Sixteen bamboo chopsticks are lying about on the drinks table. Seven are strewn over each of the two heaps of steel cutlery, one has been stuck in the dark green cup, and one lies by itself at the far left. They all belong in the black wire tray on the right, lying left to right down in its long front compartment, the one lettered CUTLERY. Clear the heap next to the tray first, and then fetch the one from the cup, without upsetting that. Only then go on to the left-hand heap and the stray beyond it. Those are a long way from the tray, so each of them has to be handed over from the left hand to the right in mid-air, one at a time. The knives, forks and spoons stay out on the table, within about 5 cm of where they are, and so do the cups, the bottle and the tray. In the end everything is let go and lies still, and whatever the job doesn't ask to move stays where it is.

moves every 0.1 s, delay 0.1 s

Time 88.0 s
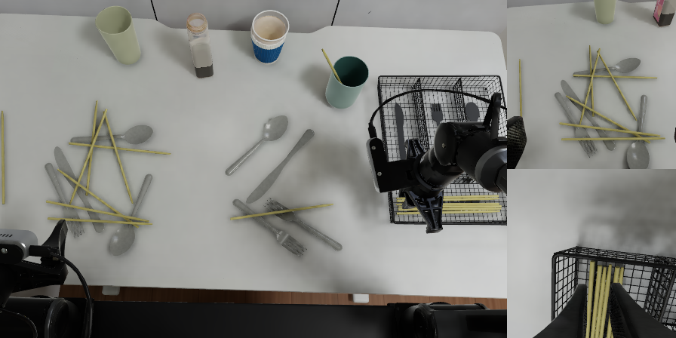C570 R574696304498600494490506599015 L426648286502554584600502497100

R466498501503500503500
R466499500502501503500
R461501500502500502500
R454502500502500502500
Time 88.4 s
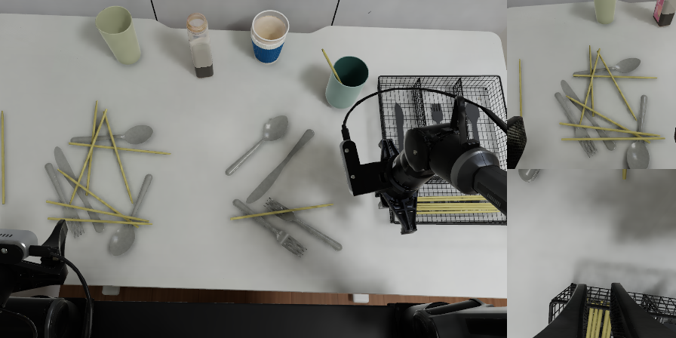C570 R563696304497600496487503599015 L426648286502554584600502497100

R466500501502501503500
R465499503502501503500
R460499504503500503500
R455500504503499503500
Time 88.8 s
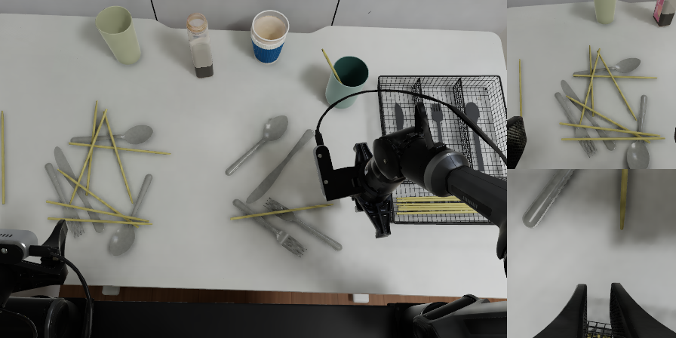C570 R552697303497600497485503599015 L426648286502554584600502497100

R464499504502500503500
R469498503502501503500
R472498503502501503500
R473498503502501503500
